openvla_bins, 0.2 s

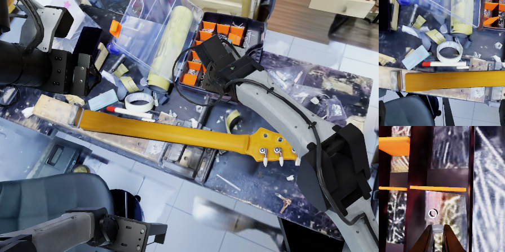R 91 -129 773, 2 -15 99, 97 26 2, 10. L -220 -99 498, 20 -10 98, 97 18 -18, 98. Camera 721, -10 -35 -93

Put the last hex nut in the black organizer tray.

127 128 128 128 128 128 0 128 128 128 128 128 128 255
